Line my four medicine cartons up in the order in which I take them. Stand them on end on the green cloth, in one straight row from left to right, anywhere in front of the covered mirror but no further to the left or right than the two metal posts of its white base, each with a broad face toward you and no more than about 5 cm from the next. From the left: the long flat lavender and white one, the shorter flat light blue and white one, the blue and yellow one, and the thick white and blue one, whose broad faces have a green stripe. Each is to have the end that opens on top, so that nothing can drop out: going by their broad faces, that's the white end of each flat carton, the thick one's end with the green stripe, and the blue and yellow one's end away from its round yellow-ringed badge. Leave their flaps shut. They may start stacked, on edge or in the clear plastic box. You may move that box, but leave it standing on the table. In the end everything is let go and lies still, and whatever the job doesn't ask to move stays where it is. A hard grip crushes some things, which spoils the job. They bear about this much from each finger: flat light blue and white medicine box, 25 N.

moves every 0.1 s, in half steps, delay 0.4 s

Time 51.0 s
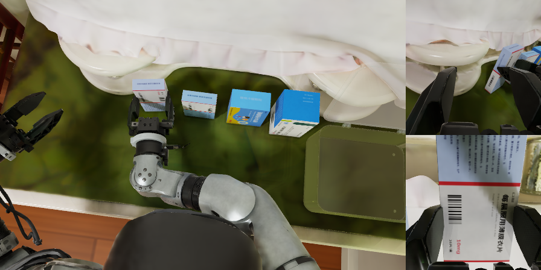C576 R472652311498520598400500498055e513623253 L433632299570510570571478433050e424632226

R502502500500502500523
R502502500500500500516
hold
hold
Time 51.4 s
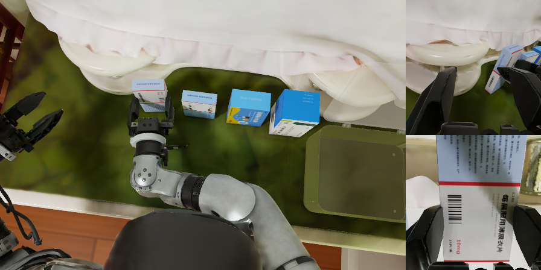C576 R472652310498520598400500498061e513623253 L433632299570510570571478433050e424632226

hold
hold
R498496492500496500500
R499492486500492500500
